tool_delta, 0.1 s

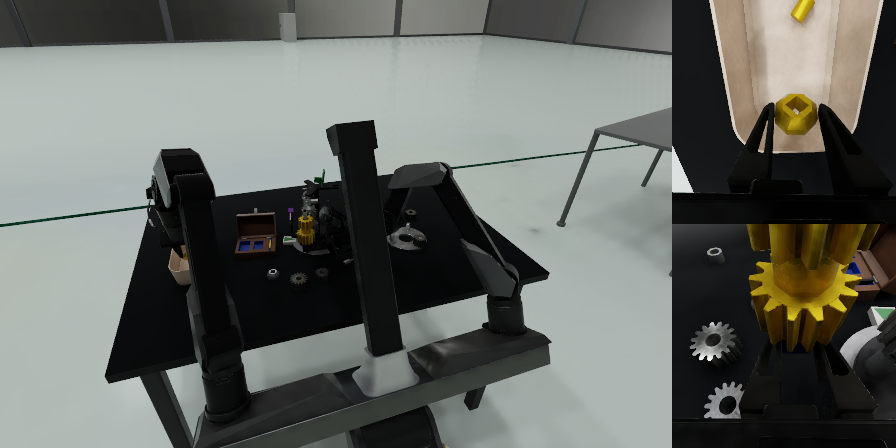R -84 603 846, -95 30 -2, -3 -2 100, 22. L -416 598 802, -5 96 27, 97 -2 23, 34. Camera 680, 0 53 85, 100 0 0

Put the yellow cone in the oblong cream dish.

R500500500500500500478 L491497528500497498489
